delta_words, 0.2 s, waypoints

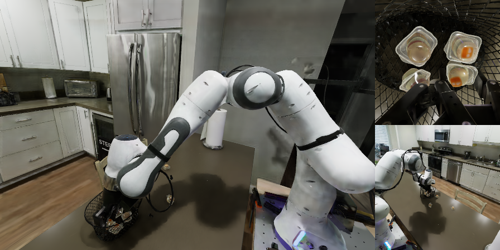R -254 552 406, -20 97 -14, -29 -20 -94, 40. Camera 575, 3 34 94, 100 -8 0

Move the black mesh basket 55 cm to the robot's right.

R right 7 up 53 near 5 tipaway 1 close 1
